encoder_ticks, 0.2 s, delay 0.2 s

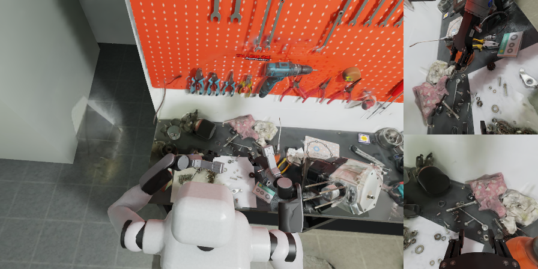R joints -16 25 12 -125 15 45 26, 451 -225 120, 81 36 -47, 42 -91 2, 43. L joints -24 30 40 -121 24 33 -60, 399 -39 135, 39 -66 -64, -83 5 -56, 23. Camera -95 19 1207, 51 2 -86, 7 -100 1
1870,2335,2188,625,2217,2564,2348,43,1776,2394,2498,675,2317,2420,1366,23

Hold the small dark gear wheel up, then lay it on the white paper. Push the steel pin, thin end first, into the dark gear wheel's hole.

1808,2375,2207,621,2239,2533,2375,43,1668,2366,2632,713,2355,2396,1307,23
